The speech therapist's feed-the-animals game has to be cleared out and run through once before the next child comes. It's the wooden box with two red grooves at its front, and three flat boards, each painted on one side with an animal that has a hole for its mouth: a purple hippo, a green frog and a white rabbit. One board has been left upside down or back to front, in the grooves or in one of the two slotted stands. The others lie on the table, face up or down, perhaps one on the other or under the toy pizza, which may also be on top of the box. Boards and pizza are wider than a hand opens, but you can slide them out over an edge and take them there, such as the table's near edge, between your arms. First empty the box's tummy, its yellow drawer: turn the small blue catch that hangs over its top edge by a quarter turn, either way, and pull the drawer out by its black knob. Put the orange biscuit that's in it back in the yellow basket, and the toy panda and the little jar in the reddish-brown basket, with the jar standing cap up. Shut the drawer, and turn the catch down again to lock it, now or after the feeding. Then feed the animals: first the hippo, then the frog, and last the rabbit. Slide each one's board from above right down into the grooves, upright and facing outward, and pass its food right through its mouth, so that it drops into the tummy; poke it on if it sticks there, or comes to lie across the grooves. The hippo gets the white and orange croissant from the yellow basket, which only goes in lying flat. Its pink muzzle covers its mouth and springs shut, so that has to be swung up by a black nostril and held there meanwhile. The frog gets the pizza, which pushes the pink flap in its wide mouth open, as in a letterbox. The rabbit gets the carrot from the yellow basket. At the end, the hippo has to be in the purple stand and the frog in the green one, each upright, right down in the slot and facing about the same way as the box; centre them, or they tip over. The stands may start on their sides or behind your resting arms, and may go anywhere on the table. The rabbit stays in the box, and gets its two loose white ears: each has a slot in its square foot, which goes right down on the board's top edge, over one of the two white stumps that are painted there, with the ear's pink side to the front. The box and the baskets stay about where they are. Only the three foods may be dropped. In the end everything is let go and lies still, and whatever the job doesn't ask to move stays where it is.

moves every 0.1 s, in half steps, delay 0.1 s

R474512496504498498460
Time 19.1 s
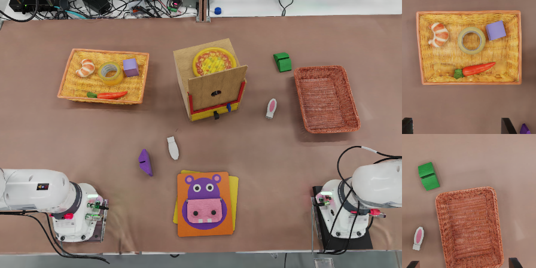C569 R644629411500600500600500493084e638586296 L380630401499600502600501490084e375585284

R446526491508496496460
R422538487512494494460
R432532479512496494460
R434532467514498492460
R438530461516498492460
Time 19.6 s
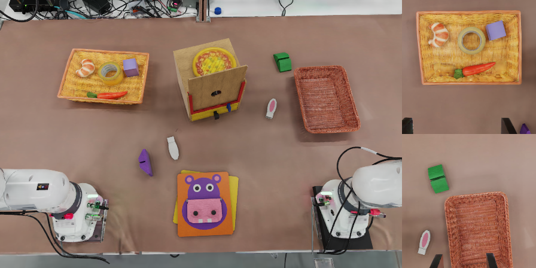C569 R632635413500600504600500498034e637585292 L380630401499600502600501490084e375585284

R432534459518498490466
R448528461514500492481
R446530459514500492495
R444532461516500492500
R438536461518498490500
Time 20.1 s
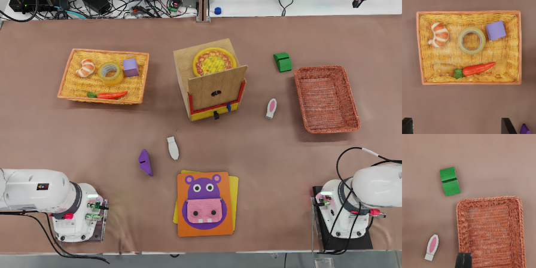C569 R619641409502599511600498500000e635584284 L380630401499600502600501490084e375585284

R450528465516498490500
R448528461516498492500
R446528461518498492500
R440532459520498492500
R454526463518500492500
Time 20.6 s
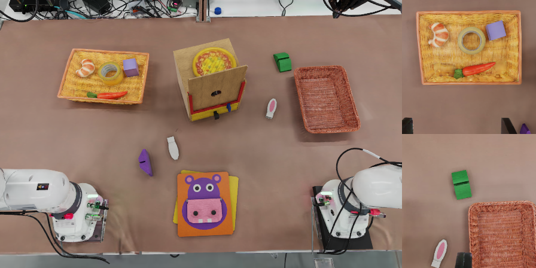C569 R605648406504598518600496504000e634584277 L380630401499600502600501490084e375585284

R452528459518500494500
R451528457518500494500
R445532455520498494500
R458524461518498494500
R457524457518498494500
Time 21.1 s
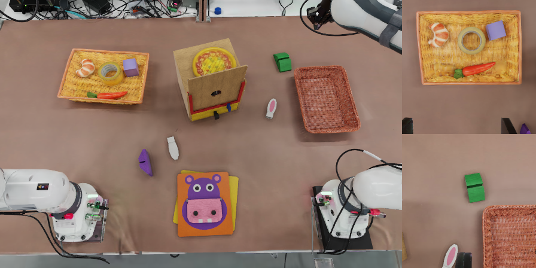C569 R593654401504597525600494506000e633584272 L380630401499600502600501490084e375585284

R455524455520498494500
R447528453522498496500
R460522460518500496500
R461524456518500496500
R461524454520500496500
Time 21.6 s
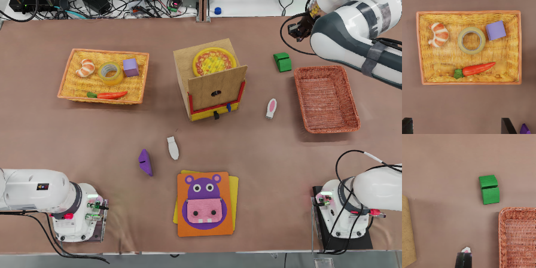C569 R581660395504595532599493509000e633584267 L380630401499600502600501490084e375585284

R451528451522498498500
R465522458520498498500
R465522454520498498500
R465522452522498498500
R455526445522498500500
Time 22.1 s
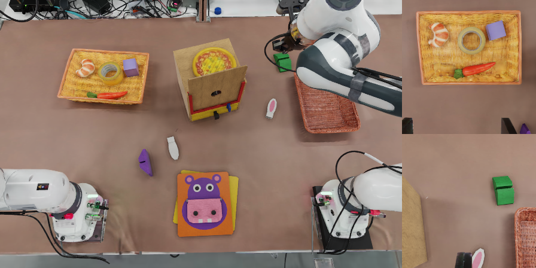C569 R570667388503592539599492512000e632585263 L380630401499600502600501490084e375585284

R467518454520498500500
R469520450520498500500
R469520450522498500500
R461524446524498502500
R471518454520500500500
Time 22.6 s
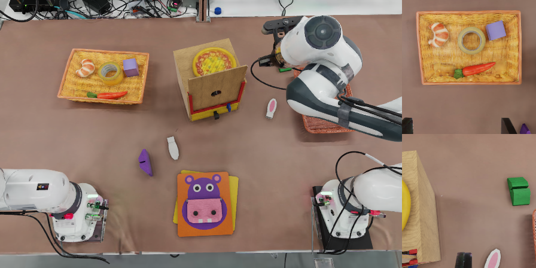C569 R559674379500588547599492515000e631585259 L380630401499600502600501490084e375585284

R473518450520498502500
R473518450522498502500
R467522446524498504500
R479516456520500502500
R481516456522500502500
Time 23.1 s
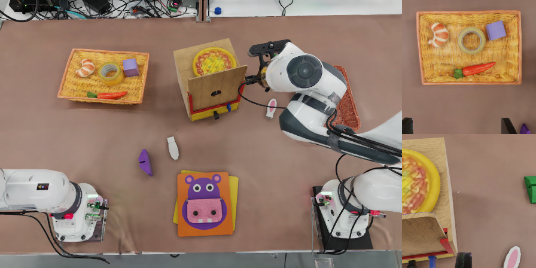C569 R548682367496585553598494518000e629587254 L380630401499600502600501490084e375585284

R481516458524498504500
R473520452526498504500
R484514462522498504500
R486516460522500504500
R482514460524498504500
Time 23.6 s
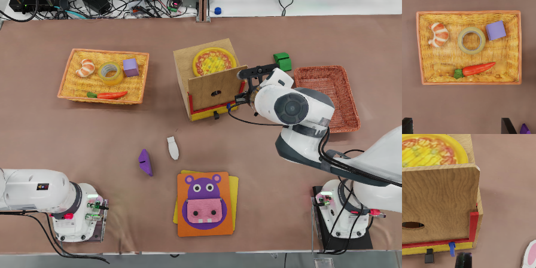C569 R540688358492581558598495521000e626588249 L380630401499600502600501490084e375585284

R477520452526498506500
R486514464524500504500
R486514464524500504500
R484514464526498506500
R479516458526498508500
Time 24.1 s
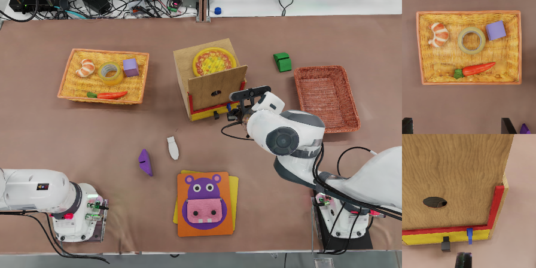C569 R533695347487577563597497523000e623592243 L380630401499600502600501490084e375585284

R486512468524498506500
R490508476524500506500
R494502484524500506500
R494500488522500506500
R496500492520500506500
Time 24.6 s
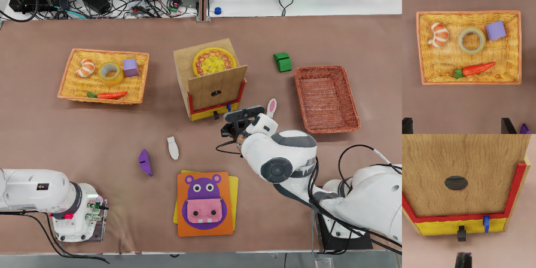C569 R527700336483572567597499526000e619597234 L380630401499600502600501490084e375585284

R496498496518500506500
R498496502518500506500
R500494504516500506500
R500492506516500506500
R500492506514500506500
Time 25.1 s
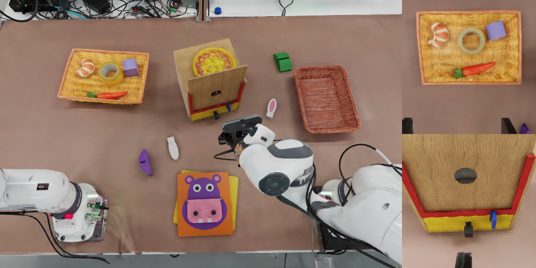C569 R525703333481569569596499527000e618600230 L380630401499600502600501490084e375585284

R500494504514500506500
R502492508514502506500
R504490512514502504500
R506486516514502504500
R508486518512502504500
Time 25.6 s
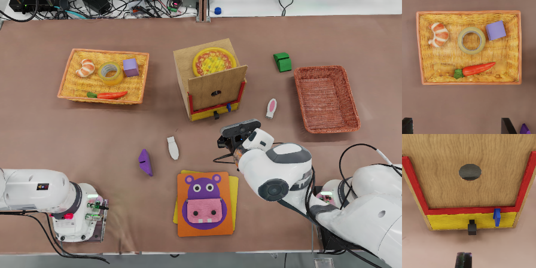C569 R524704331480568570596499528000e617602228 L380630401499600502600501490084e375585284

R508486518512502504500
R508486518510502504500
R506486516510502504500
R504488512510502504500
R502492506506500502500
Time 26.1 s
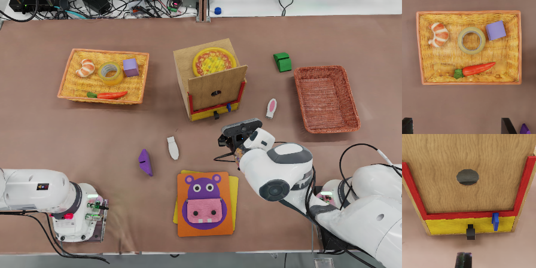C569 R525703332480566572596500527000e617603226 L380630401499600502600501490084e375585284

R500496502
R500498500
hold
R498502496
R498504496
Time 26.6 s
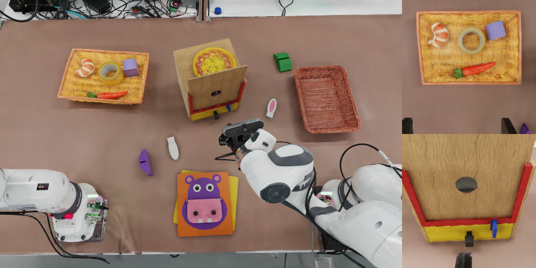C569 R525701333479563575596500527000e615606223 L380630401499600502600501490084e375585284

R498504496
R498504496
R500504496
R500504496
R500504496
R502528512
R504554528
R506574540
R507586550
R507588556
R505578554
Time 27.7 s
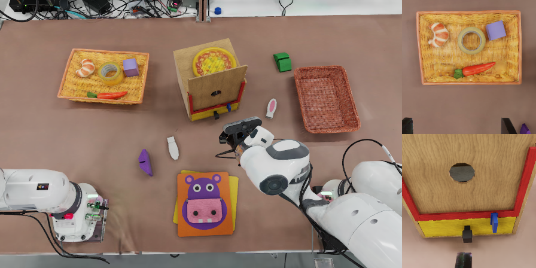C569 R526713339479567571596502527000e605609226 L380630401499600502600501490084e375585284

R503574558508500498500
R499572560512500498500
R495568560514500498500
R495572564514500498500
R495576566514500498500
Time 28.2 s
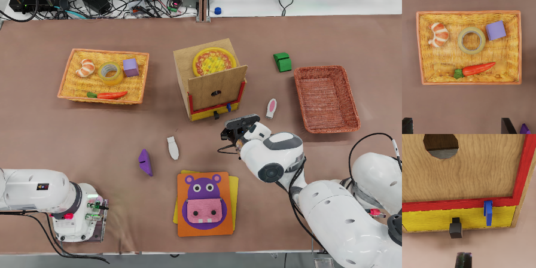C569 R529728346479568570596502527000e589618230 L380630401499600502600501490084e375585284

R493576566512500498500
R493576572512500498500
R489576576512500500500
R487564566510500500500
R483548564510500500500
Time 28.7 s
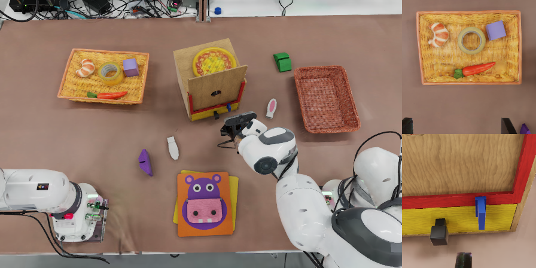C569 R530740357479567571596501527000e575632235 L380630401499600502600501490084e375585284

R479534562508500500500
R473522562508498502500
R471518562
R477516548
R484516532
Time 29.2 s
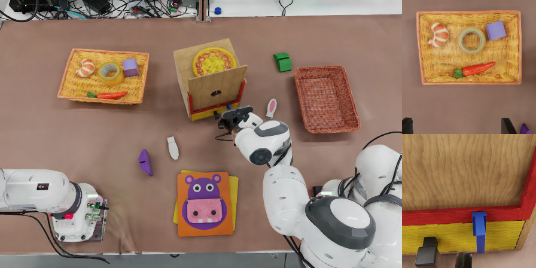C569 R527743366479565573596501527000e568639241 L380630401499600502600501490084e375585284

R496514520
R510512516504498496500
R520508516504498496500
R530508518504498496500
R538504520504498496500
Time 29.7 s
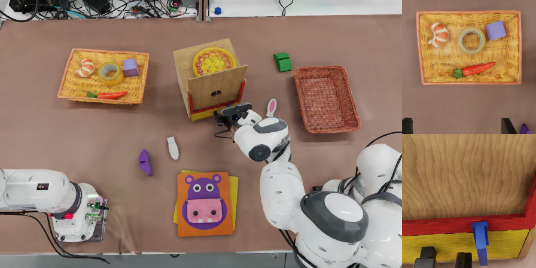C569 R527744368478566572596502527000e567640243 L380630401499600502600501490084e375585284

R544500521506498496500
R542492521506500496500
R540486518506500496500e498508498
R532478518506498496500
R528474516506498496500
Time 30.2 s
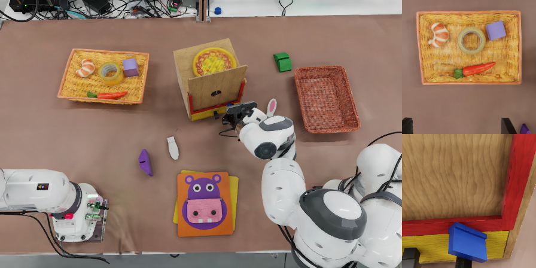C569 R532744369478566572596502527000e566640244 L380630401499600502600501490084e375585284

R522478514506500496500
R518482512
R512486508
R510488506
R516490478
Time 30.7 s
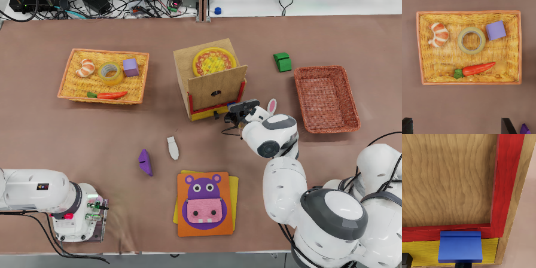C569 R534742371479565573596501527000e567640243 L380630401499600502600501490084e375585284

R525494452
R501492434504500498540
R475490426502500498540
R465490436502502498540
R457490453500504500532
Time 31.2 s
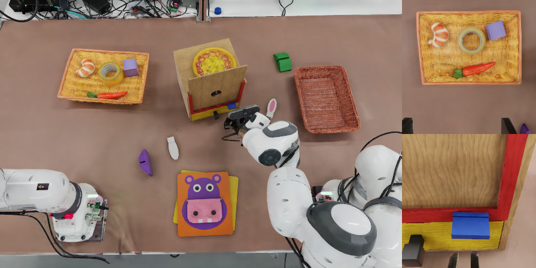C569 R533741363478564573596499530018e570640237 L380630401499600502600501490084e375585284

R456492467498506502520
R456494481498506502508
R458494487498506502500
R462496490
R468496490
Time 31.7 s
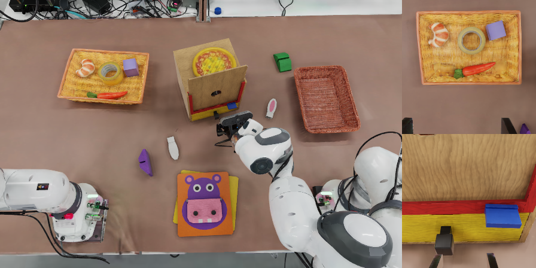C569 R525739357478564574596500529044e574637233 L380630401499600502600501490084e375585284

R472498490
R474500488
R476500488
R476500486
R480502486
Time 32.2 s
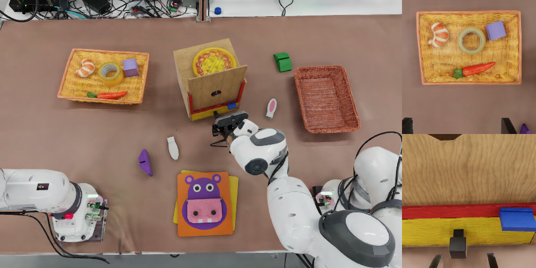C569 R521739357477563574596500529044e574636233 L380630401499600502600501490084e375585284

R486504488
R490504490
R494506490
R494506492
R494506492
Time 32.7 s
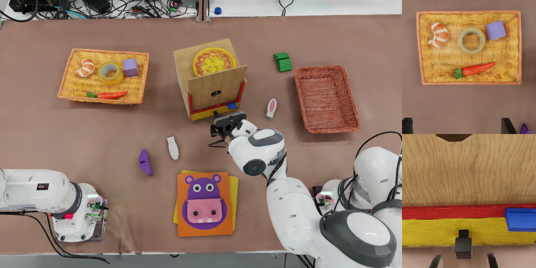C569 R520738356478563574596500529044e574635233 L380630401499600502600501490084e375585284

R494506490
R494504492
R498504494
hold
hold
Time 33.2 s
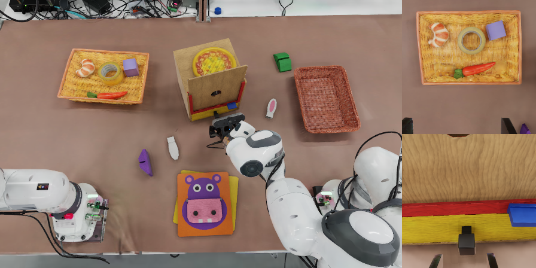C569 R519739355479564574596500528044e575634234 L380630401499600502600501490084e375585284

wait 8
R498514520
R494524532
R492528536
R481530542
R476526540504494500500
